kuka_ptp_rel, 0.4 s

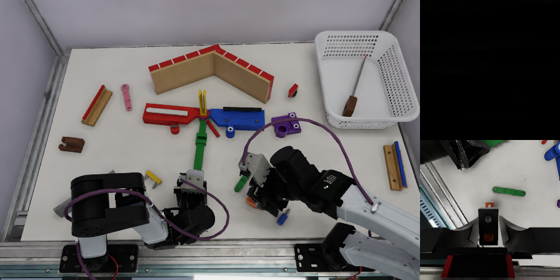R joints 46 51 31 -31 -11 -14, 139 -122 72, 28 57 -77, 90 -44 1, 46. L joints -78 107 22 54 -69 -29, 211 55 19, 98 -10 -18, 10 99 2, 24. Camera -177 -14 929, 50 3 -87, 0 -100 -3

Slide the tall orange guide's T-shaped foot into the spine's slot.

R: PTP_REL {A1 0.12, A2 -0.18, A3 -0.03, A4 0.00, A5 0.06, A6 0.08}
R: GRIP(46.4)
L: GRIP(0.0)
